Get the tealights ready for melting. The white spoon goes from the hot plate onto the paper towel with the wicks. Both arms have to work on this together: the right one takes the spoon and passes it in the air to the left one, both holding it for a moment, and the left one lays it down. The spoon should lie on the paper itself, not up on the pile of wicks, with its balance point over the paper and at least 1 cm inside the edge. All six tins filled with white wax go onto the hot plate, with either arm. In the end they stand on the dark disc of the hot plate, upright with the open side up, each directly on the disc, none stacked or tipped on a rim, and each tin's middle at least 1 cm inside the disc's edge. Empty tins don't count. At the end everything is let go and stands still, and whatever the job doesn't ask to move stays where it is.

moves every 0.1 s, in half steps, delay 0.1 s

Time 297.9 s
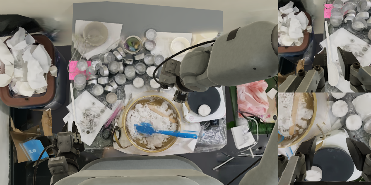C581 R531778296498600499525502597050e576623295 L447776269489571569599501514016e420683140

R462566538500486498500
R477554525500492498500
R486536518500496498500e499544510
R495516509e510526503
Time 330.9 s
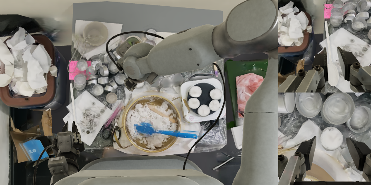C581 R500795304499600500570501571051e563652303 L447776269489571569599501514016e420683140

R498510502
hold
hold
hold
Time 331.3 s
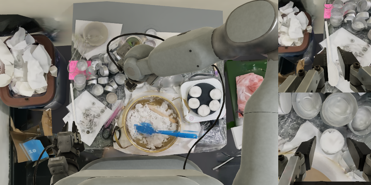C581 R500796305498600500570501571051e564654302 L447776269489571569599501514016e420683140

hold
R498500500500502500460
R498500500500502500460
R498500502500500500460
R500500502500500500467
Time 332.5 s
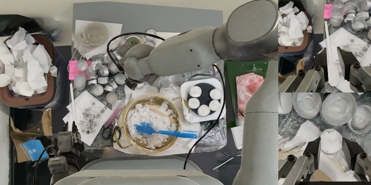C581 R501794305498600500570502571035e567651302 L447776269489571569599501514016e420683140

R562442495500480500490
R594438492500474498490
R605438487500468498490
R617440485500468498490e555398468
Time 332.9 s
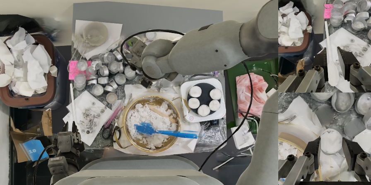C581 R516782304497600500556501583035e577638298 L447776269489571569599501514016e420683140

R615444485498468498490e538392464
R620458491500466498490
R622472493502468498490
R613490488500470498490e521444470
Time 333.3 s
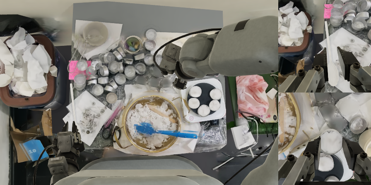C581 R540774302498600499533501595035e586622292 L447776269489571569599501514016e420683140

R601500489500472500490e506456479
R578502494500480498490
R552504494500490498490
R520502500
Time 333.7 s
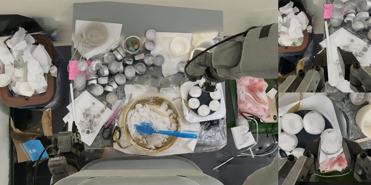C581 R555774300499600499517501598035e590616288 L447776269489571569599501514016e420683140

R508500499
hold
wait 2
R500508500
R500518500
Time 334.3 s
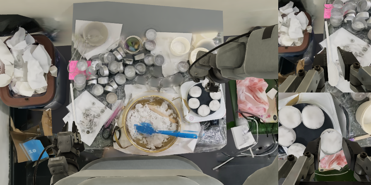C581 R556775300499600499517501599035e590617288 L447776269489571569599501514016e420683140

R499528494
R497532490
R497524488
R497514492
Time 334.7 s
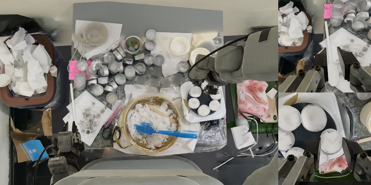C581 R556780298499600499517501598035e590620289 L447776269489571569599501514016e420683140

R498506498
hold
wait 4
R500500500500500500514
R500500500500500500513
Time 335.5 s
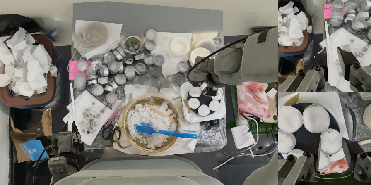C581 R556781298499600499517501599035e590621290 L447776269489571569599501514016e420683140

R500488500500500500511
R500476500
R505450493
R510430485
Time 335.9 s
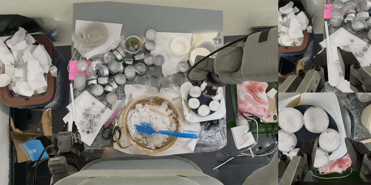C581 R555776298498600499517501599046e591616287 L447776269489571569599501514016e420683140

R516418478
R519412472
R518432476
R514454484
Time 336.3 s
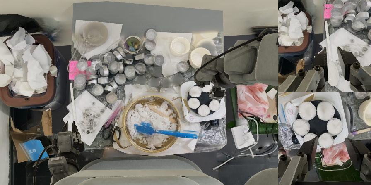C581 R557760294498600500517501599046e593604279 L447776269489571569599501514016e420683140

R511480491
R508494495
R508500495
R508500495
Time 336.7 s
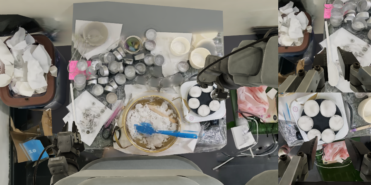C581 R558758293498600500517501599046e594601275 L447776269489571569599501514016e420683140

R508500497e492496501
R506498497e492496501
hold
hold
hold
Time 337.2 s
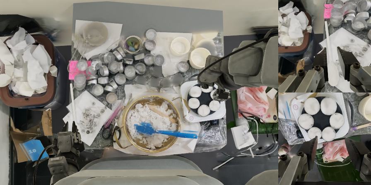C581 R559758292499600499517501599046e593600275 L447776269489571569599501514016e420683140

hold
hold
hold
hold
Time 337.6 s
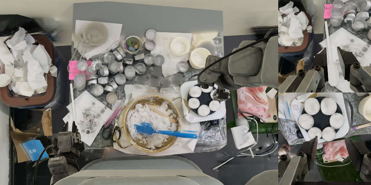C581 R559758292499600499517501599046e593600275 L447776269489571569599501514016e420683140

hold
hold
hold
hold
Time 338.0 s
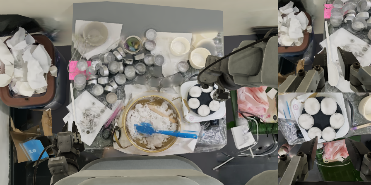C581 R559758292499600499517501599046e593600275 L447776269489571569599501514016e420683140

hold
hold
hold
hold
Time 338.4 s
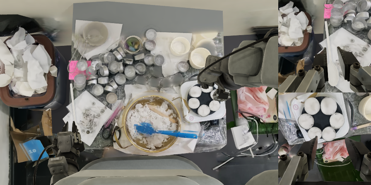C581 R559758292499600499517501599046e593600275 L447776269489571569599501514016e420683140

done
